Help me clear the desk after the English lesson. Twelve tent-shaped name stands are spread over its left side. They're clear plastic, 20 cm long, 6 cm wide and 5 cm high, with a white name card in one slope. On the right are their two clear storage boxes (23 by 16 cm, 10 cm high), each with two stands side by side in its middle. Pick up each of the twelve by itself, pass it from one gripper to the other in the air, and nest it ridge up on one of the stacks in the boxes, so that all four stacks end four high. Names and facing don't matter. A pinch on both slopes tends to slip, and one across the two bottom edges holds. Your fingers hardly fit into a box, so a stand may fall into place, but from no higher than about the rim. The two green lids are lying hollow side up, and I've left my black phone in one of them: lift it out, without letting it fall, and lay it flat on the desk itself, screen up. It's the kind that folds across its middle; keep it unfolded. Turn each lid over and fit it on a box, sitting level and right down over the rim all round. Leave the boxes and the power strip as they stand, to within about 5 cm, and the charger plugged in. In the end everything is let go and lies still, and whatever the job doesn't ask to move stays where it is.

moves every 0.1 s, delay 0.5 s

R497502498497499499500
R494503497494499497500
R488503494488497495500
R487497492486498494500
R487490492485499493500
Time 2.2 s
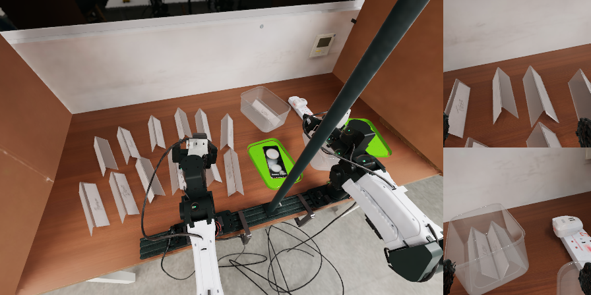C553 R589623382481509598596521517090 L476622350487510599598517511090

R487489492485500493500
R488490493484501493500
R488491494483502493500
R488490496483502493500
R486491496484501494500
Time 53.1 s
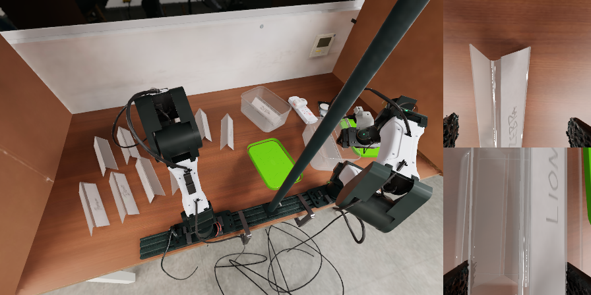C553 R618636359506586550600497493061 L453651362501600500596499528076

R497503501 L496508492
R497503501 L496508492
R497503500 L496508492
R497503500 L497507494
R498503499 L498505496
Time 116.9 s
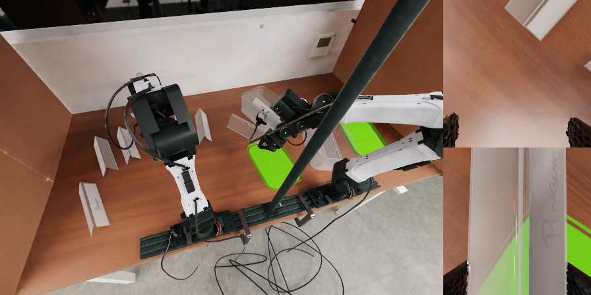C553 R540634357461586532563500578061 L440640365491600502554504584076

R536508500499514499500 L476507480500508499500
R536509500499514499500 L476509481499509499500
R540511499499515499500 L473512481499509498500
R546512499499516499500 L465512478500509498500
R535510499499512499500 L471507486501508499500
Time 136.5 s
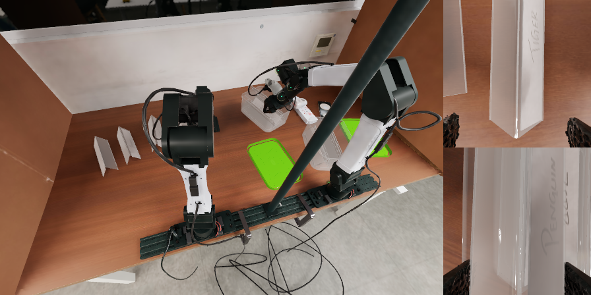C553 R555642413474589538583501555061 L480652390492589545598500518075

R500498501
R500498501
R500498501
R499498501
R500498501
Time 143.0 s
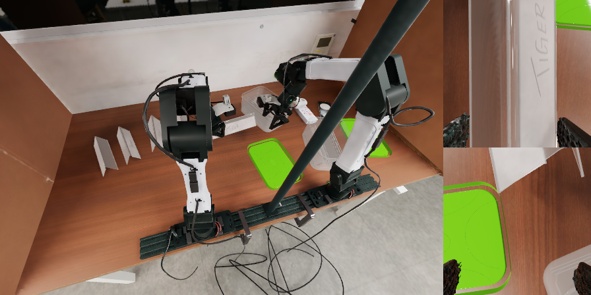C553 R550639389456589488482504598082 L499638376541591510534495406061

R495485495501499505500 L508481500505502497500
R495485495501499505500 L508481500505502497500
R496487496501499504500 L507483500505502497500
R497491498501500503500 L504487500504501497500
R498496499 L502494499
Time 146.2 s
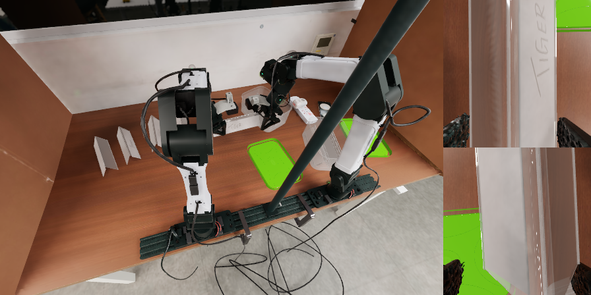C553 R539635384463592490478502597078 L500633374542590511528499404061

R468493493498492511494 L510496502502503496500
R468493493498492512494 L510496502502503496500
R469493492497491512494 L509496502502503496500
R469493491497491511494 L509496502502503496500
R469493490496491512494 L509496502502503496500
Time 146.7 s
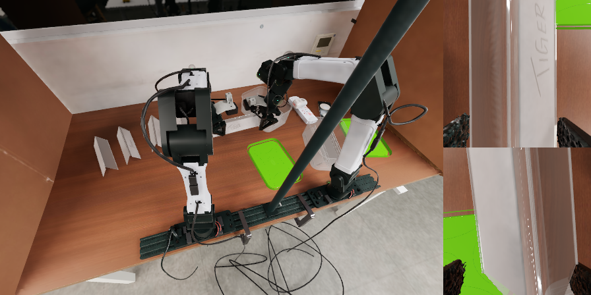C553 R538636384465593491480502598075 L499633374541591511529498404061

R469493490496491512494 L509496502502503496500
R469493489496491512494 L509496502502502496500
R469493489496491512494 L509496503502502496500
R469493489496491512495 L509496503502502496500
R469493489496491512495 L509496503502502496500
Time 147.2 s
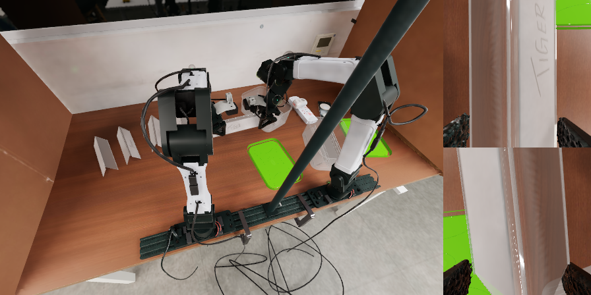C553 R538636385465594493481500598064 L500633374541591511528498404061

R469493489496491512507 L509496503502502496500
R469493489496491512500 L509496503502502496500
R469493489496491512500 L509496503502502496500
R469493489496491512500 L509496503502502496500
R469493489496491512500 L509496503502502496500
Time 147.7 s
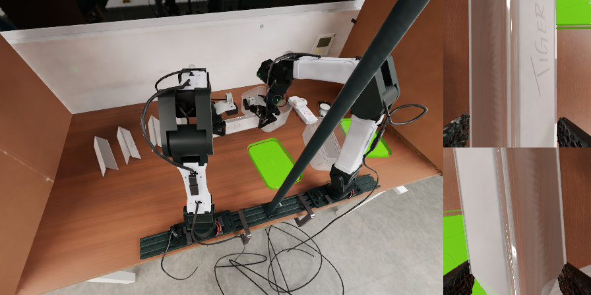C553 R538636385466594493481500598060 L500633374541591510528498404061

R469493489496491512500 L509496503502502496500
R469493489496491512500 L509496503502502496500
R469493489496491512500 L509496503502502496500
R469493489496491512500 L509496503502502496500
R469493489496491512500 L509496503502502496500
R469493489496491512500 L509496503502502496500
R469493489496491512500 L509496503502502496500
R469493489496491512500 L509496503502502496500
R500500500500500500500 L509496503502502496500
L509496503502502496500
L509496503502502496500
R497500499 L508497502501502497500
R495500499 L506497501501502498500
R494499498499498503500 L505498501
R494498498499498503500 L504498501
R494498498499498503507 L504498501
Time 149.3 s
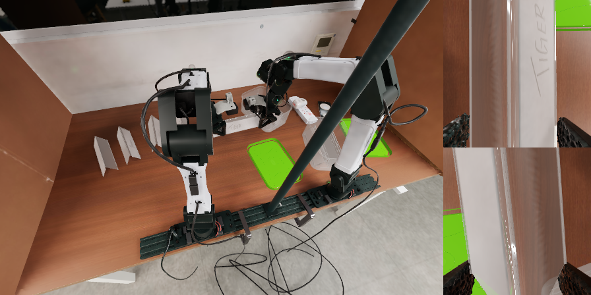C553 R538636385467594494481500598060 L500633374542590511528498404061

R494498498499498503532 L504499501
R494498498499498503532 L504499501
R495499499500498503517
R503501505 L480504504500495507500
R506503507502502497500 L477506504499494508500
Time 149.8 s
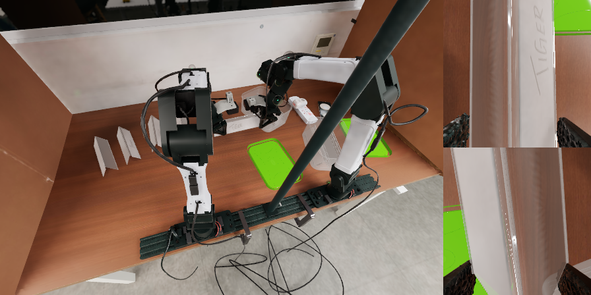C553 R539636385468595494482500598058 L501632374544589511528498404061

R506503506502502496500 L479506503499495508500
R509502507501501498500 L481506502499496508500
R512500508501500500500 L485507501499497507500
R514499507500498502500 L490506500499498506500
R516498506499497504500 L493505499499498504500
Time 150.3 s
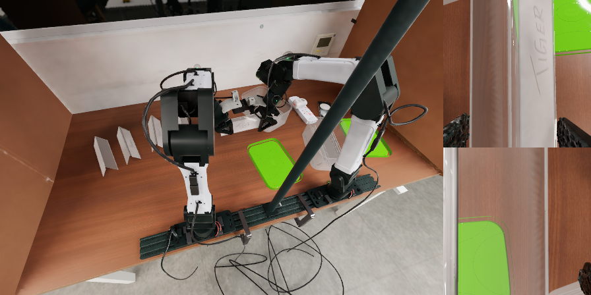C553 R536635383462592490478501598089 L508630373552585509521498402061

R512498502498497504500 L496503499499499503500
R511498498497496504500 L498502499
R511498496497496503500
R512498497497496504500
R510498497497497503500
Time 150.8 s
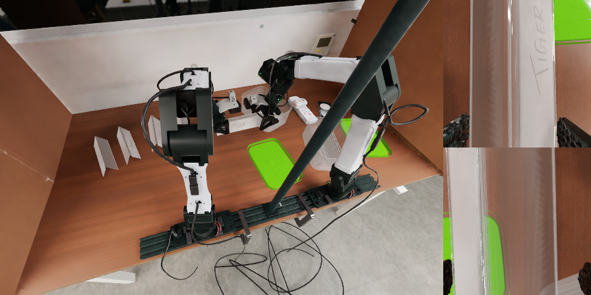C553 R538635386462592492478500597089 L503631374547588511524499403061

R510498497497497503500
R510498497497497503500
R508498498497498503500
R506499497498499502500
R504499496
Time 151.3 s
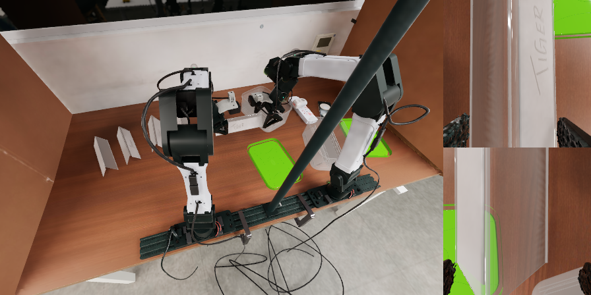C553 R541634388457590490474499596089 L502632374544589511524500403061

R504500496
R505500496
R505500496
R504500497
R503499498
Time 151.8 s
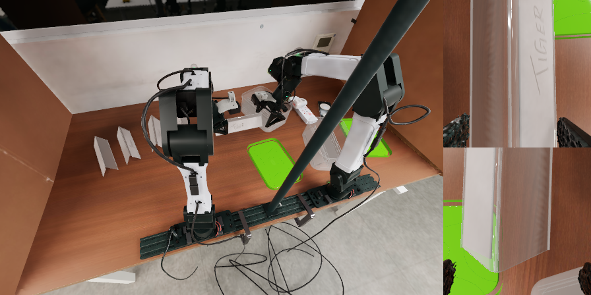C553 R543634388455588487471499596089 L502632374544589511525500403061

R501499499
hold
hold
hold
hold
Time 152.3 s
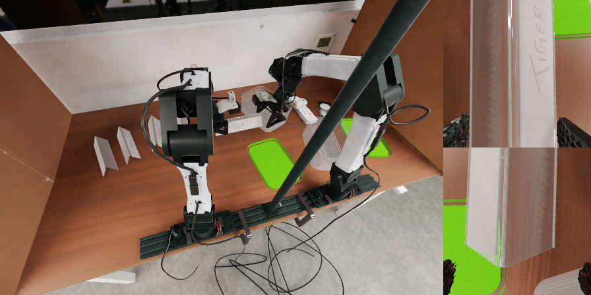C553 R544634387455588486471500596089 L502632374544589511525500403061

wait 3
R503505498499502502500
R505511497498503504500
R498509496498503504500
R488503497500502503500
R476499495
R470498492
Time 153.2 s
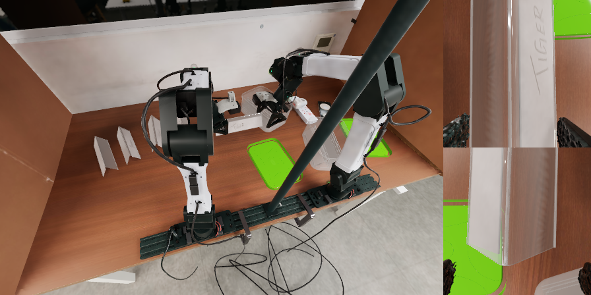C553 R544634387455588486471501596089 L503632374545589511525500403061

R473498492
R477499494499501500495
R479499498500502500495
R478499500501501500494
R480499501501501500495
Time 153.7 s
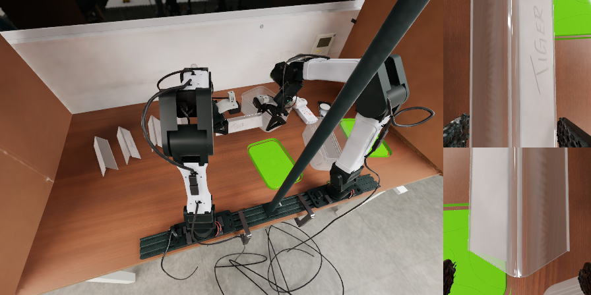C553 R542637385452586486473501596089 L503632374545589511525500403061

R484499504
R484500506
R483500505
R482501505
R482502505
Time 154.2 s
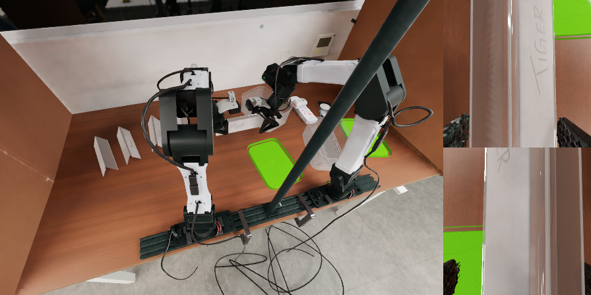C553 R536636381451586484473503596083 L503632374545589511525500403061

R484503506
R487504506502501499495
R490505507502501499495
R491505507501500498494
R491505505501500498494
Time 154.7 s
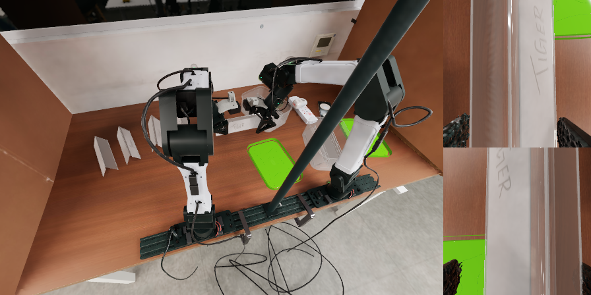C553 R533635380451586484473503596081 L503632374545589511525499403061

R491505505501500499494
R494505503501500499494
R496502504501500499494
R497501503501500499494
R499500502500500500494
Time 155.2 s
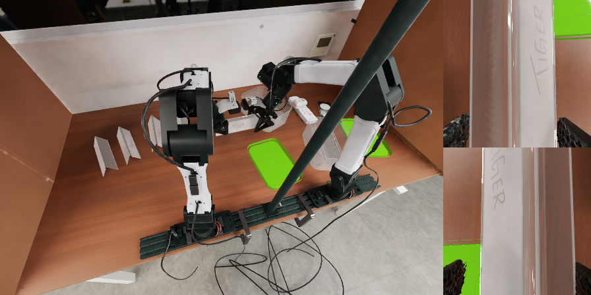C553 R531635380450585485474502597073 L503632374545589511525499403061

R500500500500500500494
R500500500500500500494
R500500500500500500495
R500500500500500500495
R500500500500500500507
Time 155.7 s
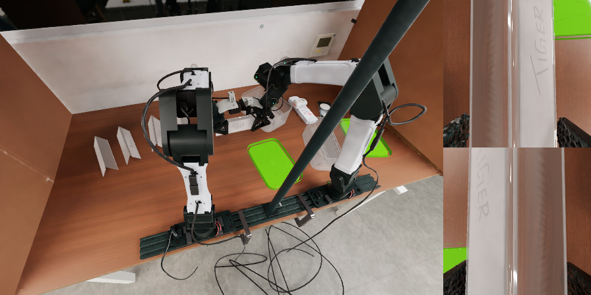C553 R529636381451586486474501597062 L503632374545589511525499403061

hold
hold
hold
L500500500500500500516
L500500500500500500516
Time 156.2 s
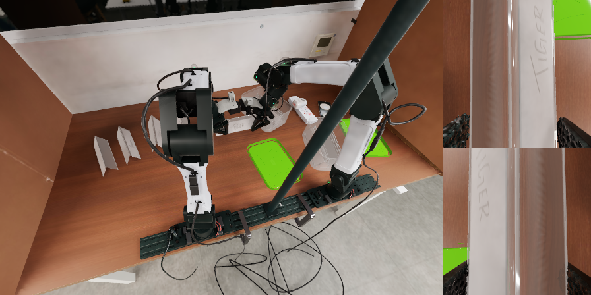C553 R529636381451586486474501597061 L503632374545589511525499403061

L500500500500500500509
hold
hold
hold
R509500503 L494500498
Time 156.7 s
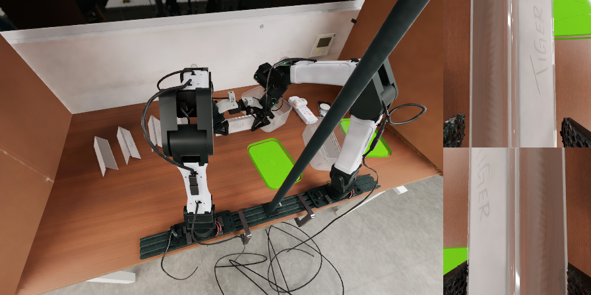C553 R529636381452586486474501597061 L503632374545589511525499403071

R519500506 L487500496
R532500508 L480501497500497500500
R543500509499501501500 L476503497500494500500
R547499506 L477504496499492499500
R547496497500506502500 L479504499500488499500
R545493491502512503500 L481504504501485500500
R534491488502512503500 L486501503501486500500
